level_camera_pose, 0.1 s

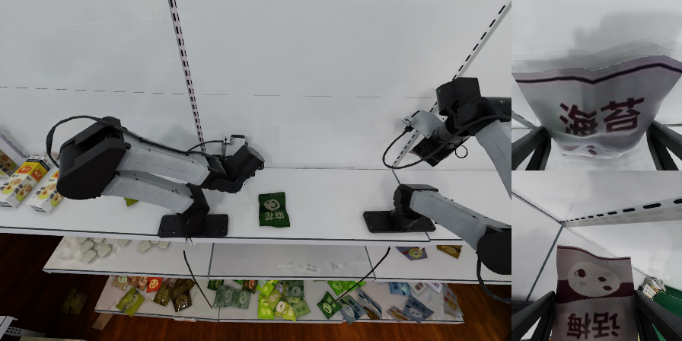R 520 430 481, 42 78 46, 69 -60 40, 75. L -60 542 540, -3 43 90, 100 4 2, 87. Camera 617, 1 74 67, 100 -2 0
R630607370542578546569440540075 L485636385497543590600504502087

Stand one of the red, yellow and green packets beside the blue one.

R631604371544576548567437539072 L488633386502542591600498499083
